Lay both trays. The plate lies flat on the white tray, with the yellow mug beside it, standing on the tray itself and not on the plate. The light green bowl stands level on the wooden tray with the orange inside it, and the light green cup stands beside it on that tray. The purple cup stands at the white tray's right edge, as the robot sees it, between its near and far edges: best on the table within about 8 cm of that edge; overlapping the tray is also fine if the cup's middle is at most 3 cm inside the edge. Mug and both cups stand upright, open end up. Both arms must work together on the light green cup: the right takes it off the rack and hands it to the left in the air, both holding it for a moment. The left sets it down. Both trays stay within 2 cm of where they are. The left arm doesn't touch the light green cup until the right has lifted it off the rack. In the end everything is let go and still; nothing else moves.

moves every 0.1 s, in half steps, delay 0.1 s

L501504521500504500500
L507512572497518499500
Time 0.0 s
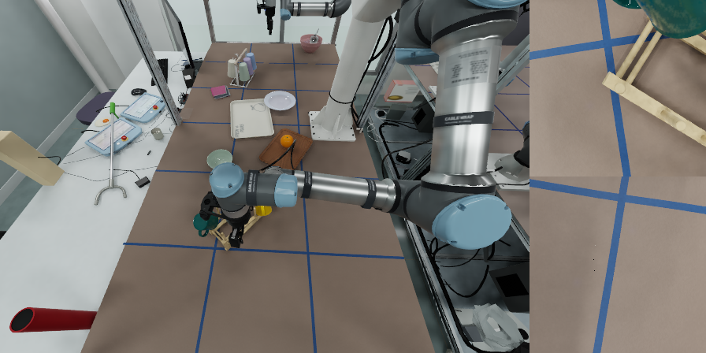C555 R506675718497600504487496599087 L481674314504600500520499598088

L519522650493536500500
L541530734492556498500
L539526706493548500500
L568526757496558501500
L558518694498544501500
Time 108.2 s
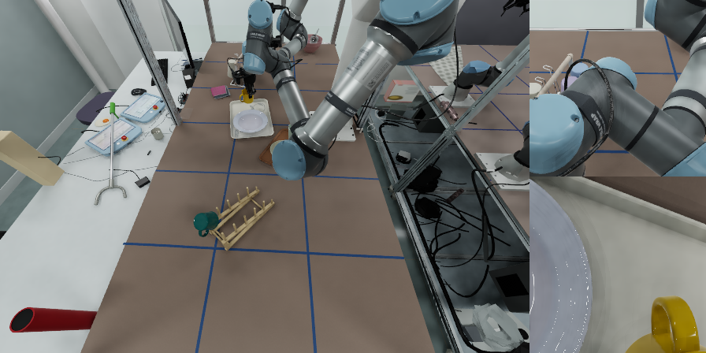C555 R473703549495599510455489589009 L498610505504564577600500495088

R504542502
R504542502
R504542502
R503544501
R503542501
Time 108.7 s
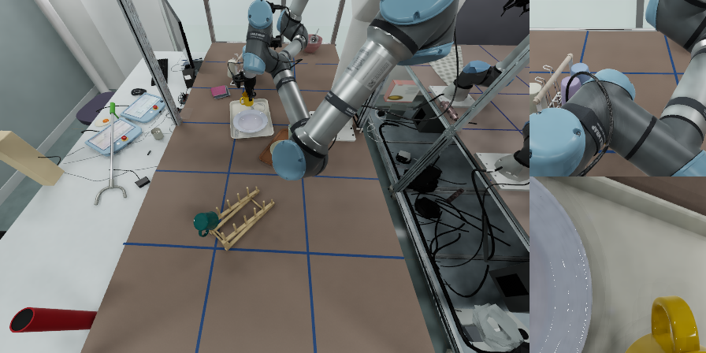C555 R473708549495599510455489589009 L498610505504564577600500495088

R503542501
R504538502
R506534501
R506526501
R506518501
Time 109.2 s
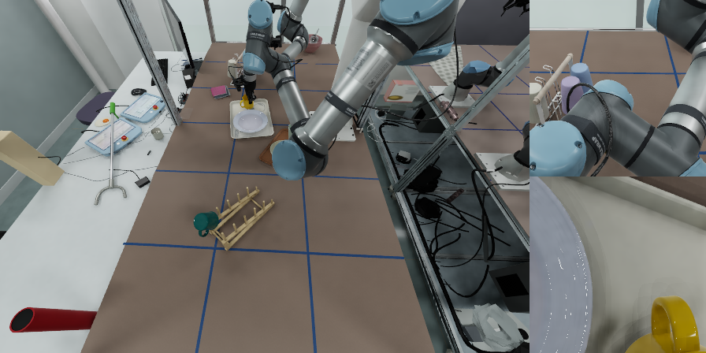C555 R473713549495599510455489589009 L498610505504564577600500495088

R504512502502500499515
R504508502502500499515
R504506502502500499515
R503504501500500500515
R503482498500500500510
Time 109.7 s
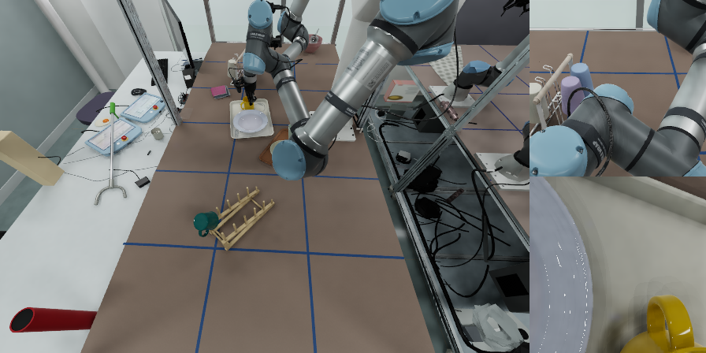C555 R473715549495599510455489589024 L498610505504564577600500495088

R502462496
R503424505
R501390516
R497372554
R500366591
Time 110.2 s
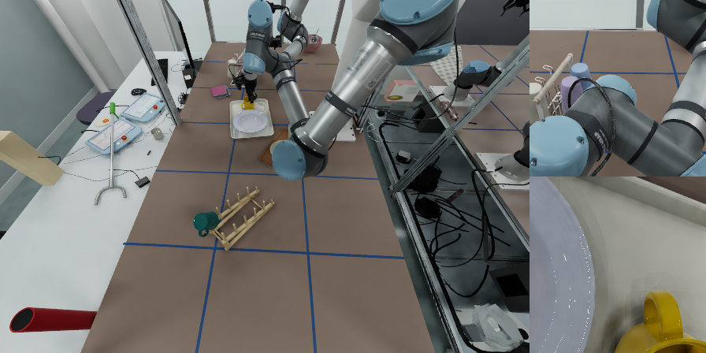C555 R474706549495599510455489589024 L498610505504564577600500495088

R499368623
R499398604
R500400613
R499414601
R500420595
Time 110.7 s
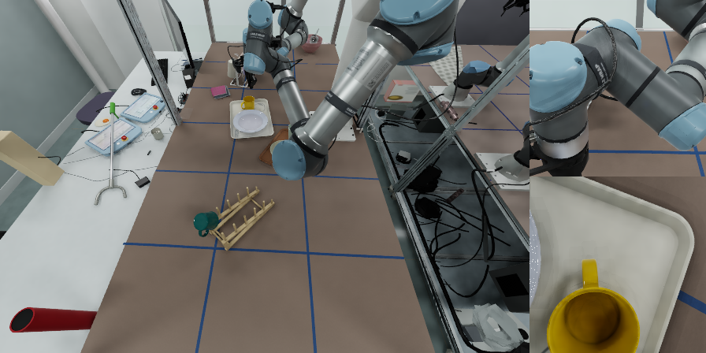C555 R474690565495599510455489589024 L498610505504564577600500495088

R499440572500500500540
R500458548500500500540
R499472527500500500540
R499484513500500500540
R497488507498500501536
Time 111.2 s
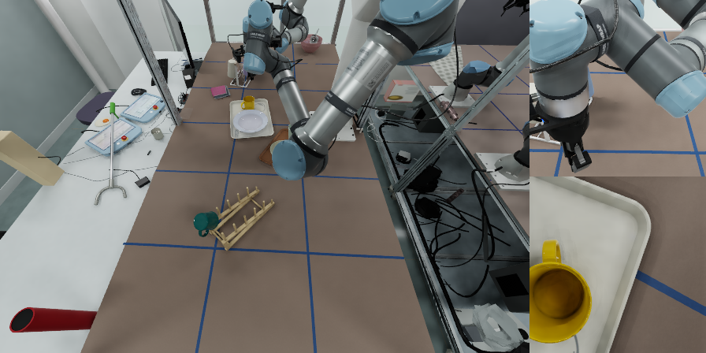C555 R475683574495599510455489588049 L498610505504564577600500495088

R498492504498500501522
R497494502498502501508
R498496501500500500507
hold
hold
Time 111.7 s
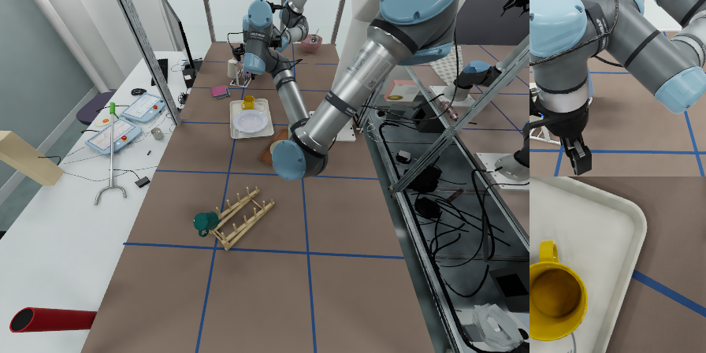C555 R474682574495599510455489589071 L498610505504564577600500495088

hold
hold
R493504529498510501500
R479512614496534501500
R471516729493566500500
R474516716493562500500
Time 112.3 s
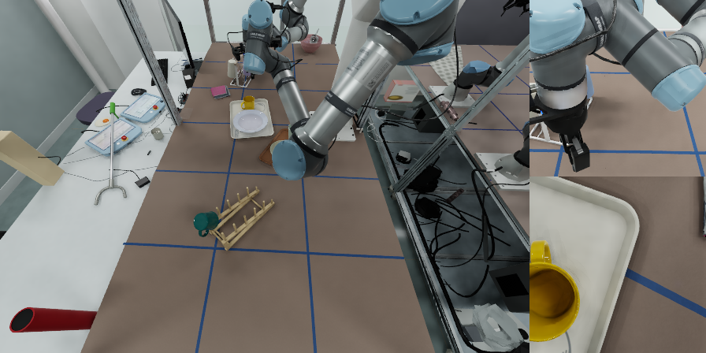C555 R473683581496599510462489592071 L498610505504564577600500495088

R486510796490584499500
R495506730490566499500
R515498779487582499500
R517496711490562499500
R534492731487570499500
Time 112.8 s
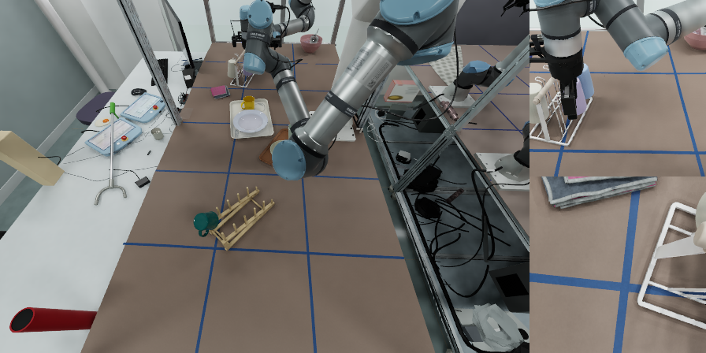C555 R471684620499600506500494600071 L498610505504564577600500495088

R538490697488562500500
R533492648490546499500
R525494596493530500500
R516498554496518501500
R509500528498508501500
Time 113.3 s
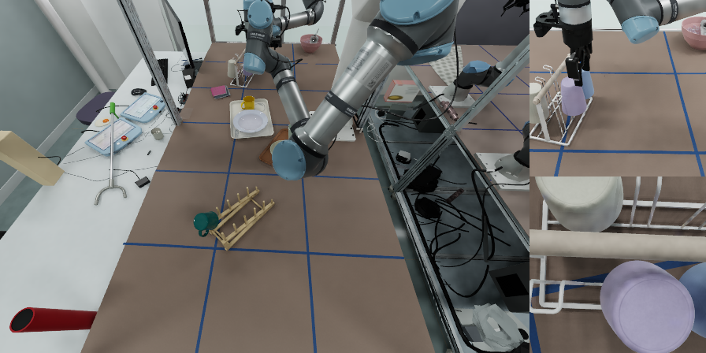C555 R475683644500600501524499597071 L498610505504564577600500495088

R506500513
R504500507
hold
hold
hold
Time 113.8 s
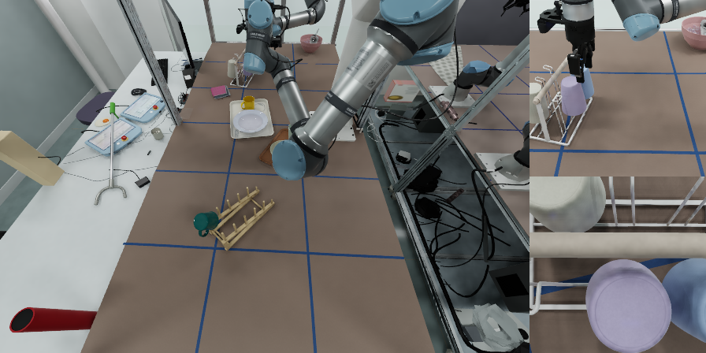C555 R476683645500600500526500597071 L498610505504564577600500495088

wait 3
R493506500
R487510502
R479516504499502498500
R473520506
R471520507
R469520508
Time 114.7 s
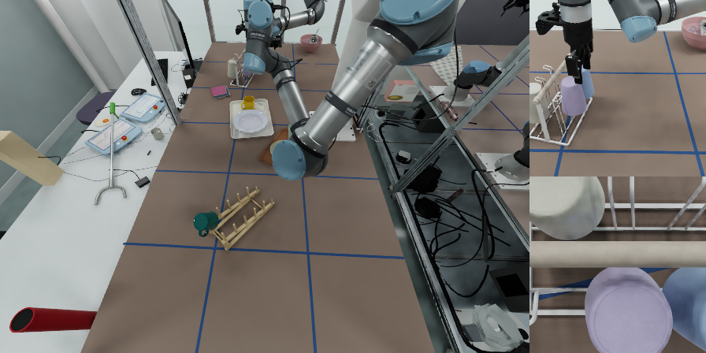C555 R473685646500600500527500596071 L498610505504564577600500495088

R469522508498504501500
R468522509
R469522511
R471522510
R472524509
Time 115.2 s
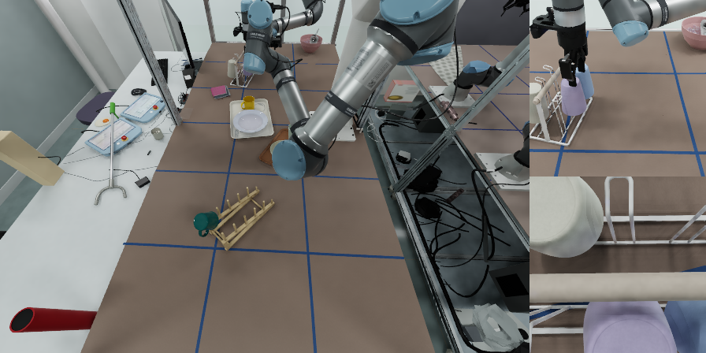C555 R469688647500600500528500596071 L498610505504564577600500495088

R474526508
R476528506
R478530507
R482532505
R485536503
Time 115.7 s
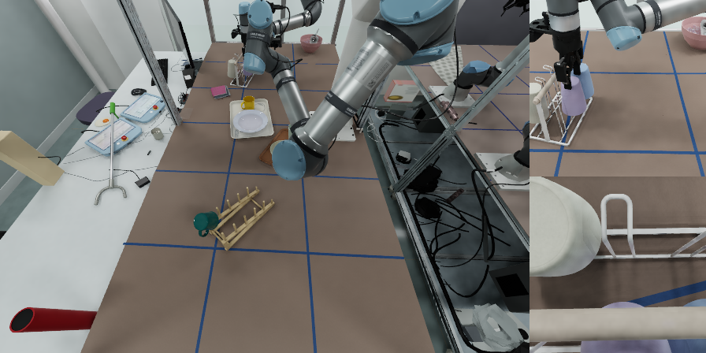C555 R465692649500600500528501596071 L498610505504564577600500495088

R488536503
R489536502
R493528500
R496520501
R497512499500502500460
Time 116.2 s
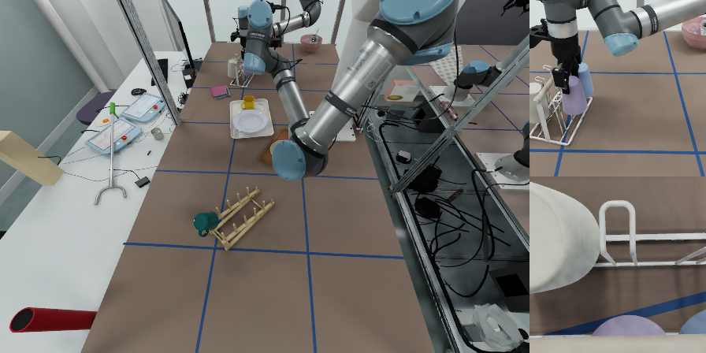C555 R464697649500600500528501596071 L498610505504564577600500495088

R499508498500502500460
R499504498500502500460
hold
R499502498500500500460
R502502499499500498460
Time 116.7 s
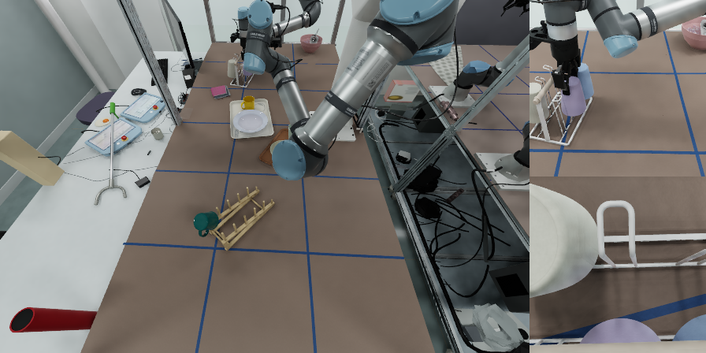C555 R463697649499600500529501596063 L498610505504564577600500495088

R502488499499500498460
R503472501
R503444501
R501418502
R498386501
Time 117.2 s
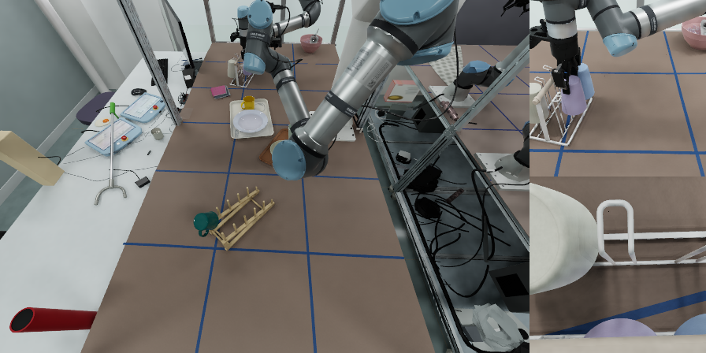C555 R464694649500600499529501596063 L498610505504564577600500495088

R498362501
R498342501
R500330500
R501346502
R501366502
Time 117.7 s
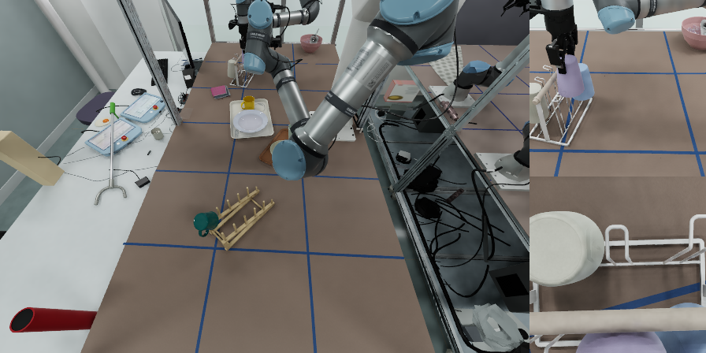C555 R463673649500600499529501596063 L498610505504564577600500495088

R501406502
R501440502
R501464502
R501480502
R501490502
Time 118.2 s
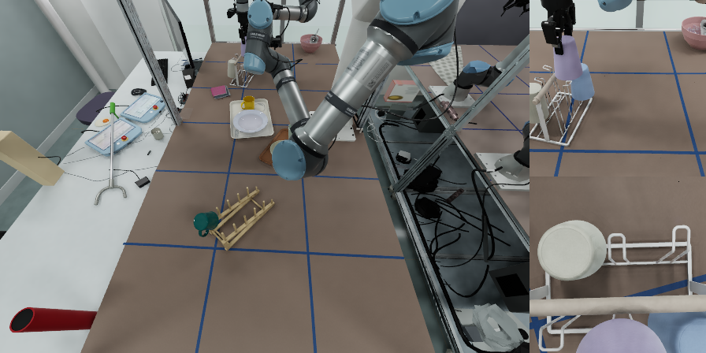C555 R464662649500600499529501596063 L498610505504564577600500495088

hold
hold
R500504500
R500506500
R500506500
R500506500
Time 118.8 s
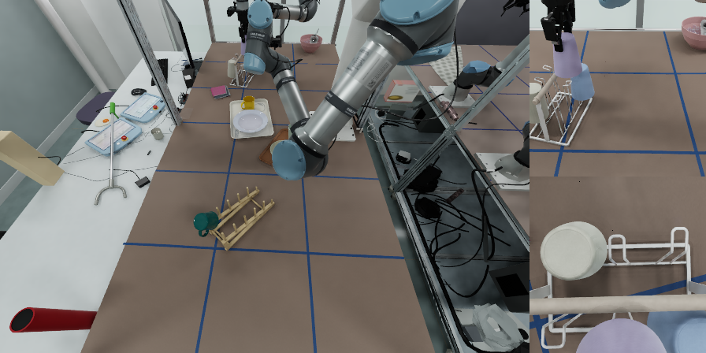C555 R463660649500600499529501596063 L498610505504564577600500495088

R503506501
R502504499
hold
hold
hold
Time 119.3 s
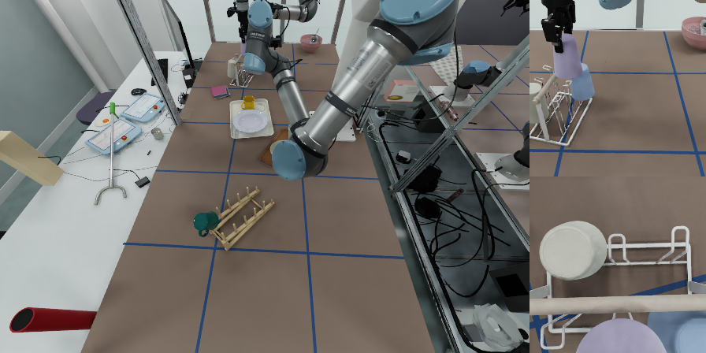C555 R464661649500600499529501596063 L498610505504564577600500495088

R499498498501498502490
R495498489498494504490
R489494476495488508490
R484490458492480513490
R481486441486472519490
R477482422482464524490
R478474404479456530490
R482466388477448534490
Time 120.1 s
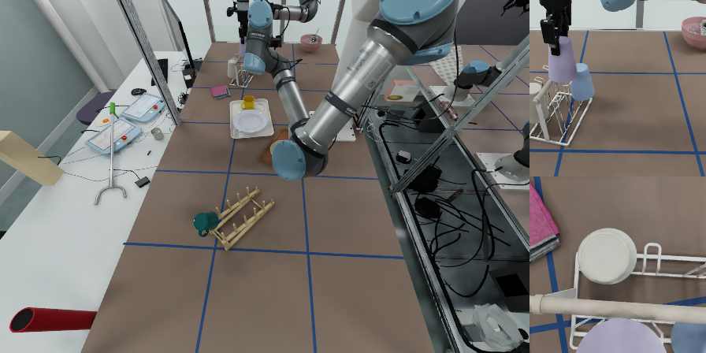C555 R461660641492599493516508598063 L498610505504564577600500495088

R489458373474442536490
R499448360471436540490
R512440351468430542490
R530430344466426546490
R547422342464422547490
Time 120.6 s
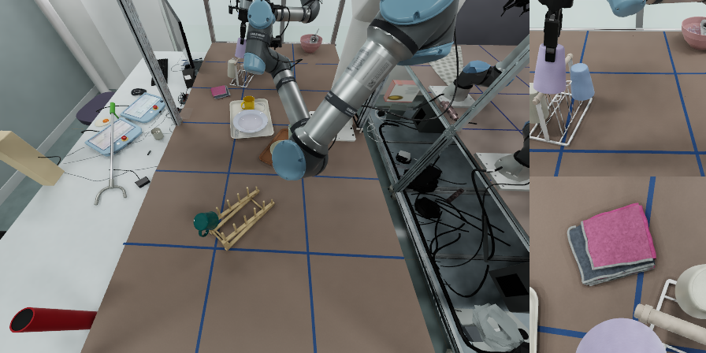C555 R460653621477594474482522596063 L498610505504564577600500495088

R566416342465420549490
R587410348465418549490
R606406354465418549490
R622406365465418549490
R635406378466418551490
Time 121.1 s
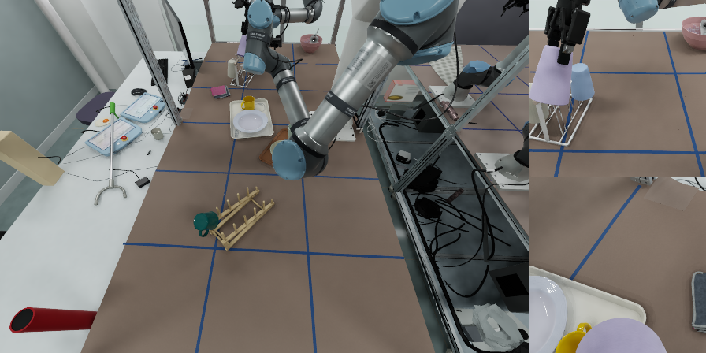C555 R471640598472580447439528574063 L498610505504564577600500495088

R645410393466420551490
R652414410468422550490
R654420425469426547490
R652428441471430543490
R646436457474436541490
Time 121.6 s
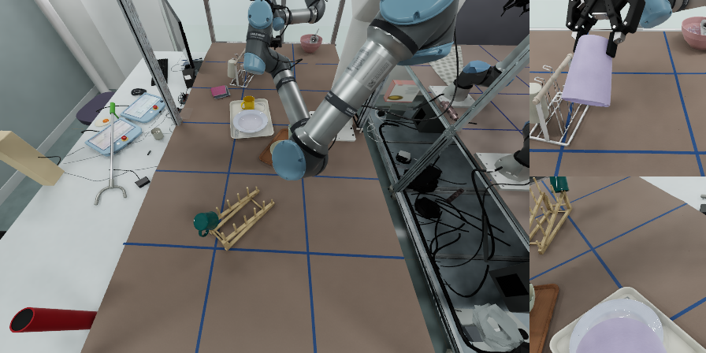C555 R492627583480562424410518539063 L498610505504564577600500495088

R637446468476442537490
R623454479479450533490
R606464486483458528490
R585472492486466523490
R562480496489476517490
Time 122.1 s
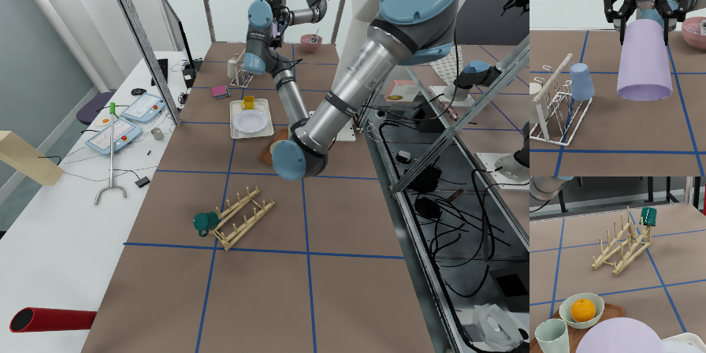C555 R511620579492551414401504512063 L498610505504564577600500495088

R541488497493484512490
R523492499497490507490
R514496500498494504490
R507498500
R504498499
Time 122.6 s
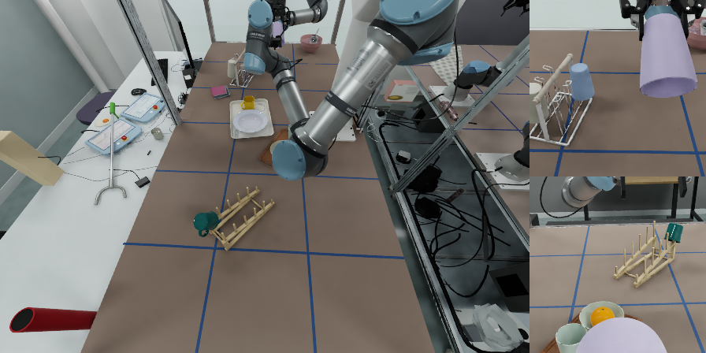C555 R515618579496548412400500505063 L498610505504564577600500495088

hold
hold
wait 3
L499502510
L495506539497498499500
L493512584493494497500
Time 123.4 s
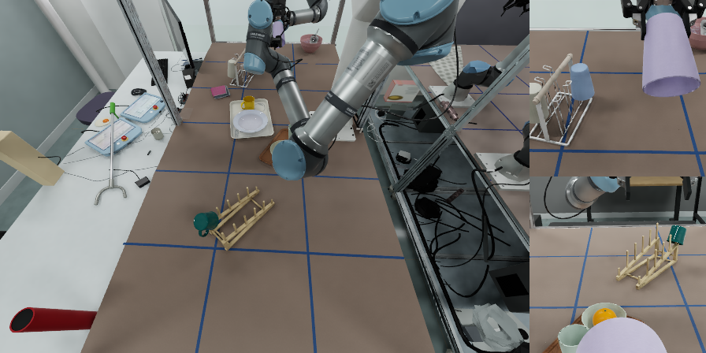C555 R516618579496548412400500504063 L498611506504564577600500495088

L493518636489492498500
L501524684483490497500
L514526718476490496500
L534524738472490497500
L556520743466492499500
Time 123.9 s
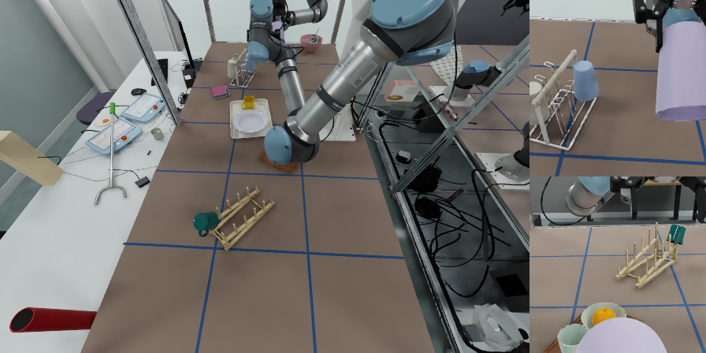C555 R516618579496548412400500504063 L498614530502570572600498500088

L577510731464494500500
L594500709463496502500
L601490676464498504500
L594484639469500504500
L576484598476502504500
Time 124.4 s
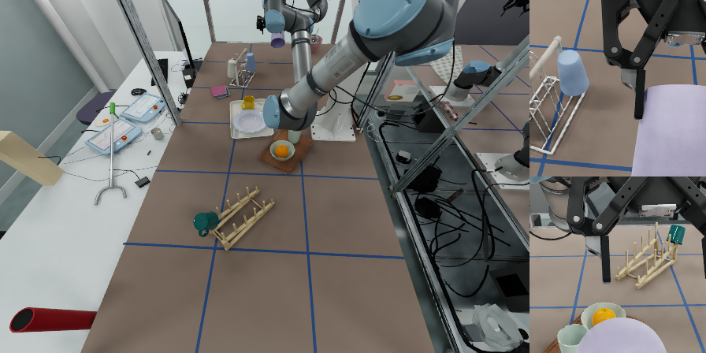C555 R516618579496548412400500504063 L509615562499581558600499503088

L552488561483502504500
L532492534489502502500
L516494518
L508496509
L505498504
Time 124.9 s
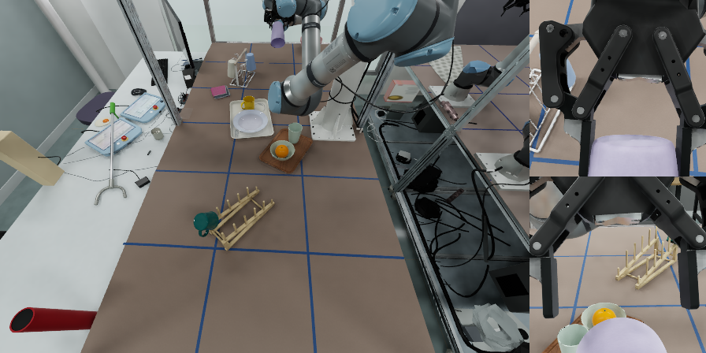C555 R516618579496548412400500504063 L516613569499585552600500502088

hold
hold
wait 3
L498508504
L498514508
L497522514
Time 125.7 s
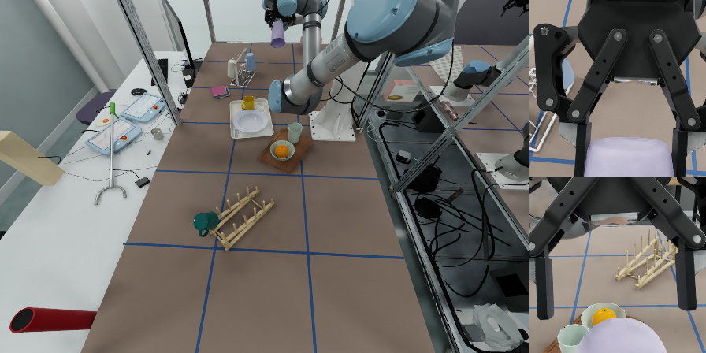C555 R516618579496548412400500504063 L516613569499586552600500502088

L497528517
L496526512
L496528512
L498528511
L498526511
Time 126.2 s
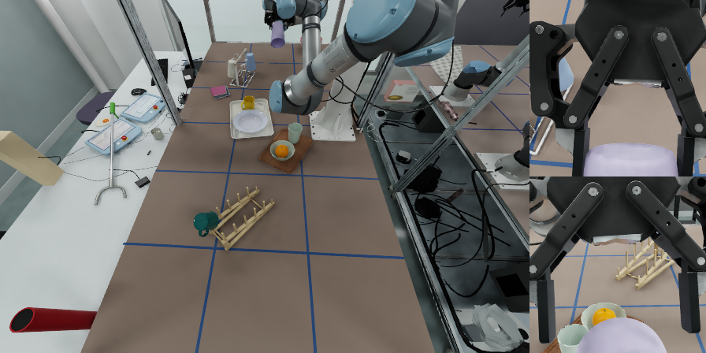C555 R516618579496548412400500504062 L516617572499585552600500502088

L498526511
L497524509
L498524508
L498522508
L497520507
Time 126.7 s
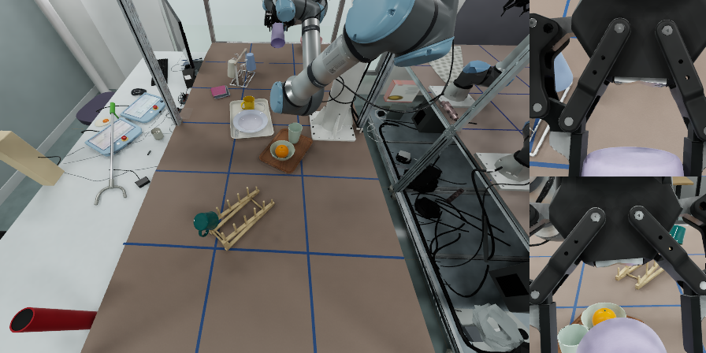C555 R516618579496548412400500504062 L516620573499585552600500502088

L497520507
L497518507
L499516506
L498516504
L498514504
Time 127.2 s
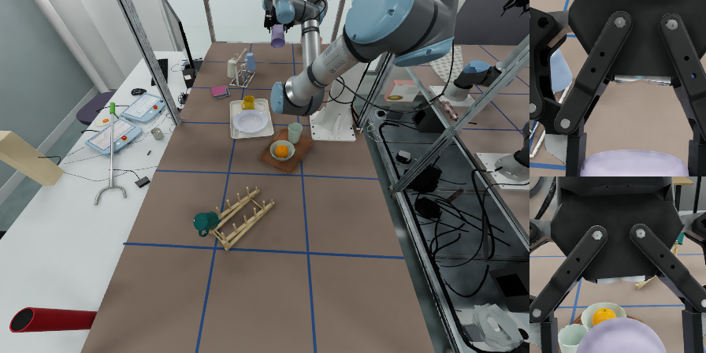C555 R516618579496548412400500504062 L515622575499585552600500502088

L499512503
L499512503
L499512503
L498512501
L497512502
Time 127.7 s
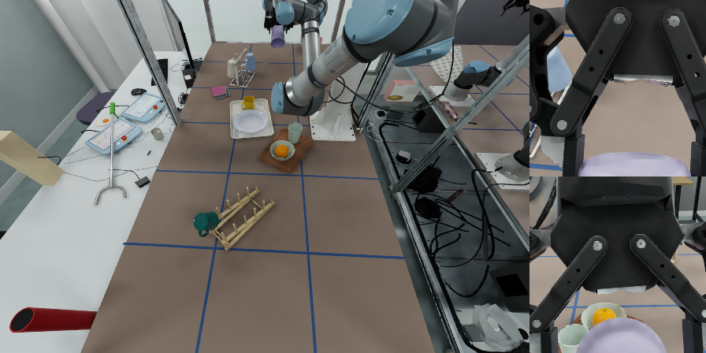C555 R516618579496548412400500504062 L515623575499585552600500502088

L497512502
L497512502
L499512503
L499512503
L498510501
